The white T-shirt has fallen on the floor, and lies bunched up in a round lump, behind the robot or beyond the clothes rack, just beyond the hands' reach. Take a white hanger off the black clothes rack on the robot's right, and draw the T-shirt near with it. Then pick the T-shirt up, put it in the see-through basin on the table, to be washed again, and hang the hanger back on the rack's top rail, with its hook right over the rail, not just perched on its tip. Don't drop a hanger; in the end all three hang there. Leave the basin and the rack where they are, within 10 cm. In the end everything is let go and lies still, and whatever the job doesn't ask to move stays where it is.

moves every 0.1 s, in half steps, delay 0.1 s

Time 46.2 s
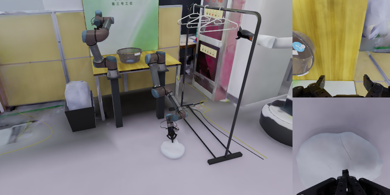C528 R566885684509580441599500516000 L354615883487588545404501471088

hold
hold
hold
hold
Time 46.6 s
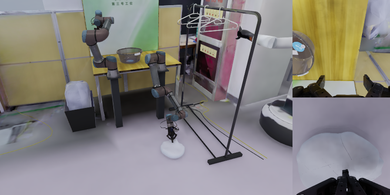C528 R566885684509580441599500516000 L354615883487588545404501471088

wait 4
R497486497498500499500
R492474493496502499500
R471464479488506498535
R450458468482510498535
R434468458475512498535
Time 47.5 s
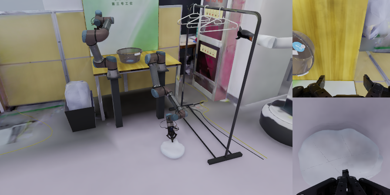C528 R565882682509578438599500515001 L354615883487588545404501471088

R424478452473514497535
R435498462477512498520
R449512471484508498500
R467516484490506499500
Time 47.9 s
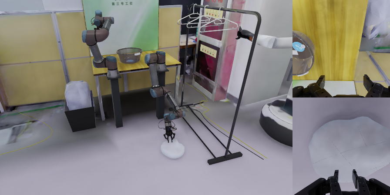C528 R557879676507571430600500509035 L354615883487588545404501471088

R479516495494504500500
R488510498
R494504498
R496502499
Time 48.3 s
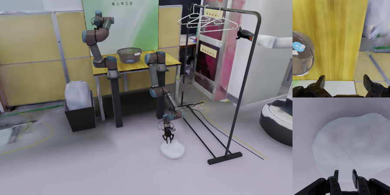C528 R555881675506569428600500508036 L354615883487588545404501471088

R497502501
R497502501
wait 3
R499504502
R500506500
R501506498
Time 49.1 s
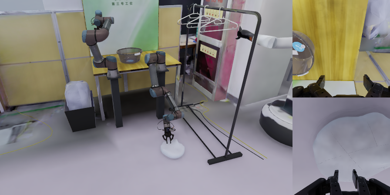C528 R554881675505569428600500508036 L354615883487588545404501471088

R501506496
R503504492
R503502491
R503502492
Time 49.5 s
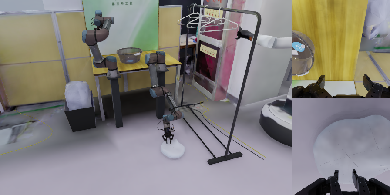C528 R554882676505570428600500508036 L354615883487588545404501471088

R503502492
R503500492
R503502491
R503502491
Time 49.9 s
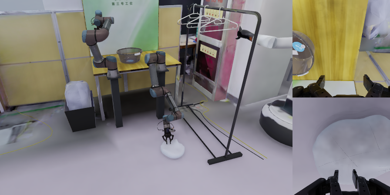C528 R554883675505570428600500507036 L354615883487588545404501471088

R503502491
R503502491
R503502491
R503502491
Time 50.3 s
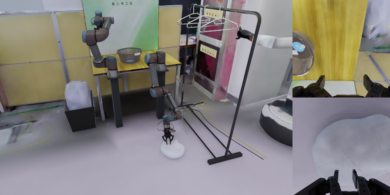C528 R554884675505570428600500507036 L354615883487588545404501471088

R503502491
R503502491
R505502491
R505502491
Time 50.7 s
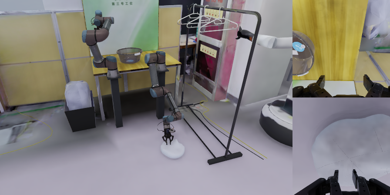C528 R554885675505570428600500507036 L354615883487588545404501471088

R505502491
R505502491
R505502491
R505502493
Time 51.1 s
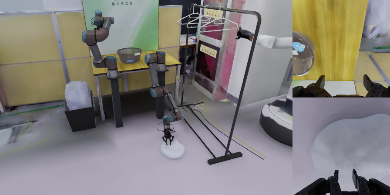C528 R554886674505570428600500507036 L354615883487588545404501471088

R505502493
R505502493
R505502493
R504502495
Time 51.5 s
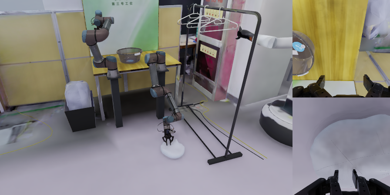C528 R554887674505570428600500507036 L354615883487588545404501471088

R504502495
R504502495
R504502495
R504504495
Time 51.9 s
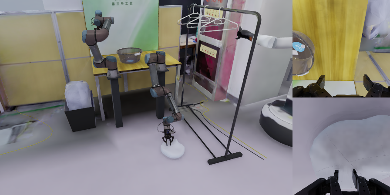C528 R554887674505570428600500507036 L354615883487588545404501471088

R504502495
R504502495
R500500500
hold
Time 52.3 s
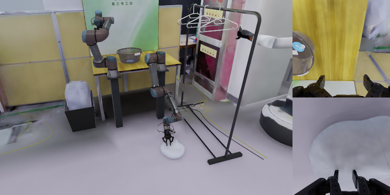C528 R554888674505569428600500507036 L354615883487588545404501471088

hold
hold
R500502500500500500465
R500502500500500500465
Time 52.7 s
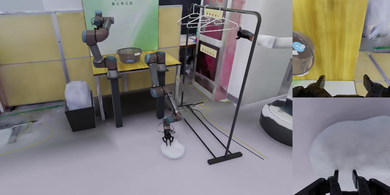C528 R554888674505569428600500507036 L354615883487588545404501471088

R500502500500500500465
hold
R501502498500500500480
R503500499500500500491
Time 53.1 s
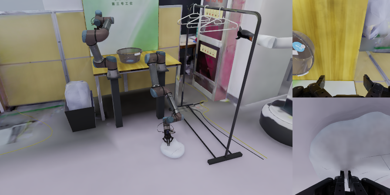C528 R554888674505569428600500507010 L354615883487588545404501471088

R503500499500500500491
R503500499500500500491
hold
hold
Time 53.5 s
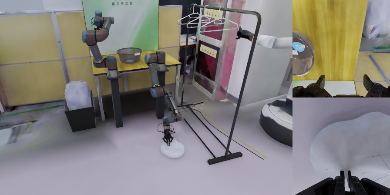C528 R554888674505569428600500507010 L354615883487588545404501471088

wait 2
R503486497
R504474495
R505450493
R505432493
R505410493
